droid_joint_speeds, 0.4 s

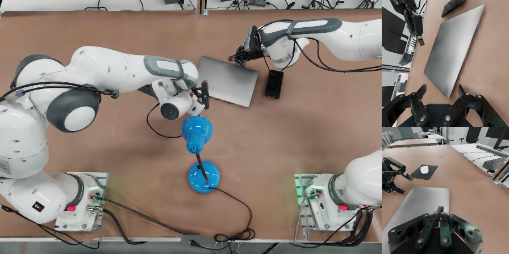R joints -15 50 46 -108 41 167 -104, 621 -143 81, 16 71 -68, 97 -23 -1, 0. L joints -35 37 -11 -110 123 157 -70, 487 24 47, 66 -30 -69, -74 -13 -66, 85. Camera -48 40 1036, 32 1 -95, 0 -100 -2

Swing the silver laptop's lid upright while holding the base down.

[0.45, 0.09, -0.33, 0.41, -0.12, -0.05, 0.37, 1.00, 0.01, 0.02, 0.00, 0.02, 0.00, 0.01, 0.01, 0.00]
